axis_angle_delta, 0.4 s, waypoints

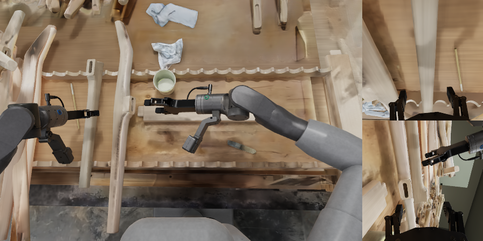R 408 120 134, 6 96 -27, -2 27 96, 71. L 399 350 93, 36 -8 -93, -3 100 -9, 72. Camera 164 -5 824, 28 6 -96, 2 -100 -5

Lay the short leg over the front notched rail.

right position: 0.0 0.0 0.0; gripper: 7.2
left position: -0.1 0.4 -0.2; rotation: 0.78 0.35 -0.51 1.4; gripper: 7.2
